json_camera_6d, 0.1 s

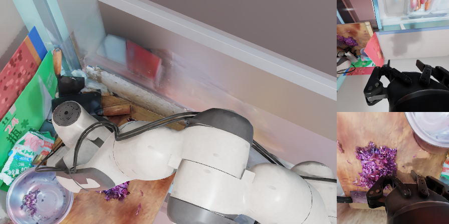R -235 145 1290, 1 42 91, -91 -37 17, 58. L -255 513 702, -45 17 88, -47 79 -39, 88. Camera 1250, 0 -41 -91
{"right": {"position": [-0.235, 0.145, 1.290], "rotation": [-0.405, 0.833, -0.378, -0.914, -0.366, 0.173], "gripper": 0.058}, "left": {"position": [-0.255, 0.513, 0.702], "rotation": [0.757, 0.590, 0.280, -0.469, 0.790, -0.395], "gripper": 0.088}}

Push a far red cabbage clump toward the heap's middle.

{"right": {"position": [-0.237, 0.146, 1.298], "rotation": [-0.405, 0.834, -0.376, -0.914, -0.365, 0.174], "gripper": 0.058}, "left": {"position": [-0.255, 0.513, 0.702], "rotation": [0.757, 0.590, 0.280, -0.469, 0.790, -0.395], "gripper": 0.088}}
